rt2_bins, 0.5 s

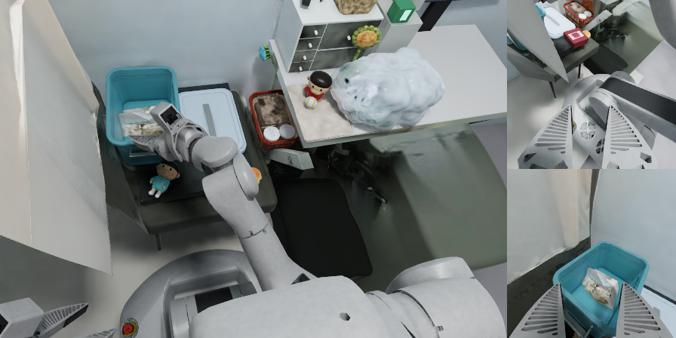R 574 78 200, 72 39 -58, 55 -83 12, 102. L 131 227 259, 24 -55 -80, -74 -63 21, 64. Camera 37 58 982, 41 -23 -88, -25 -96 14

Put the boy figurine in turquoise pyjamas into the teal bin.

0 106 120 122 138 139 112 49 127 123 125 125 129 131 126
